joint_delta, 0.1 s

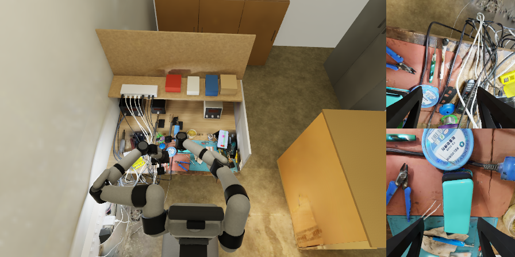R joints -48 -11 -60 -54 -28 51 -71, 507 93 94, 0 3 -100, 100 2 0, 59. L joints -32 65 -41 -116 -40 -45 -73, 368 210 135, -1 -1 -100, -20 98 -1, 60. Camera -110 21 1369, 51 0 -86, 5 -100 3

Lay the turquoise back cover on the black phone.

R455597465368553561476501 L500500500500500500500501
